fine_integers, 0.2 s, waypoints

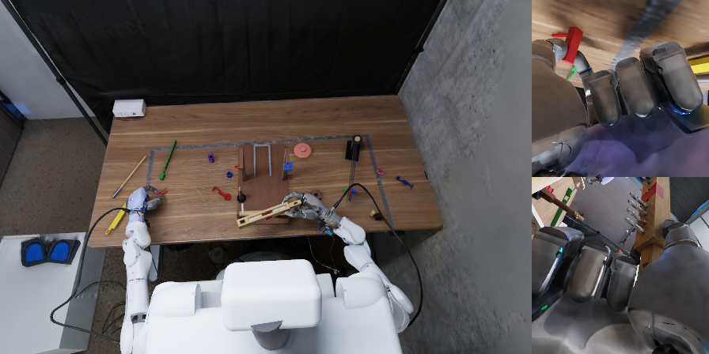R 370 -81 185, -28 96 2, -96 -28 1, 26, tips -60 -148 236, -58 -184 236, -27 -148 136, -6 -149 133, 15 -156 127. L 531 443 27, 46 -42 -78, 67 75 0, 7, tips -48 164 224, -49 180 226, -23 156 128, -4 159 124, 14 165 116. Camera -113 17 1304, 48 -2 -87, -4 -100 0
37011,-8147,18496,-14012,10555,14307,2628,-5999,-14849,23566,-5804,-18354,23613,-2707,-14827,13648,-584,-14937,13339,1514,-15578,12741,53087,44268,2729,8885,23353,-3133,697,-4829,16404,22423,-4932,17953,22568,-2290,15635,12815,-447,15874,12357,1359,16514,11622

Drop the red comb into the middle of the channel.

37035,-8148,18510,-14030,10546,14311,0,-6006,-14810,23579,-5804,-18351,23612,-2706,-14824,13651,-584,-14937,13339,1514,-15578,12741,53031,44351,2682,9054,23319,-3247,0,-4830,16403,22424,-4931,17952,22568,-2290,15635,12815,-447,15874,12357,1359,16514,11622
